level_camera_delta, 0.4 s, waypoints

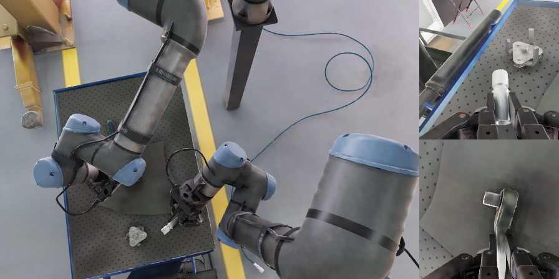R -279 973 137, 37 91 17, -66 39 -63, 13. L -107 915 -40, -55 60 -58, -64 15 75, 18. Camera 995, 0 97 23, 100 0 0

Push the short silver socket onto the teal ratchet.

R500500500500500500487 L489514522521497510482
